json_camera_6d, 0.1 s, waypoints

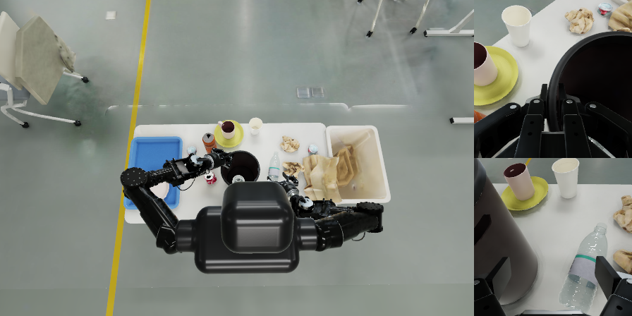R 194 89 1205, -35 -49 80, 94 -21 27, 84. L -32 -13 1199, 61 -21 77, 65 69 -33, 15. Camera 1375, 0 -29 -96
{"right": {"position": [0.194, 0.089, 1.205], "rotation": [-0.038, -0.845, -0.533, 0.937, -0.215, 0.274], "gripper": 0.084}, "left": {"position": [-0.032, -0.013, 1.199], "rotation": [0.461, -0.696, -0.551, 0.649, 0.688, -0.326], "gripper": 0.015}}

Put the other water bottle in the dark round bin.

{"right": {"position": [0.211, 0.130, 1.264], "rotation": [0.211, -0.808, -0.550, 0.975, 0.131, 0.182], "gripper": 0.084}, "left": {"position": [-0.033, -0.014, 1.199], "rotation": [0.462, -0.699, -0.546, 0.648, 0.686, -0.329], "gripper": 0.000}}
